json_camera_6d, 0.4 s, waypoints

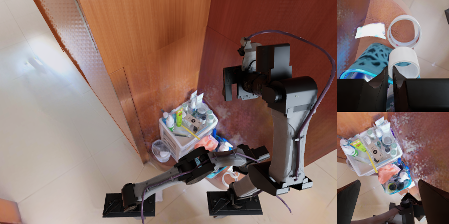R 229 -76 638, -13 -27 95, 98 -16 9, 87. L 361 299 987, 31 55 77, -47 80 -38, 6. Camera 1160, -2 -57 -82
{"right": {"position": [0.229, -0.076, 0.638], "rotation": [-0.132, -0.948, -0.291, 0.983, -0.163, 0.086], "gripper": 0.087}, "left": {"position": [0.361, 0.299, 0.987], "rotation": [0.826, 0.247, -0.507, -0.472, 0.795, -0.381], "gripper": 0.006}}

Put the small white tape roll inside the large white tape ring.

{"right": {"position": [0.229, -0.076, 0.638], "rotation": [-0.133, -0.947, -0.292, 0.983, -0.165, 0.086], "gripper": 0.087}, "left": {"position": [0.361, 0.325, 1.024], "rotation": [0.840, 0.292, -0.457, -0.476, 0.800, -0.364], "gripper": 0.000}}
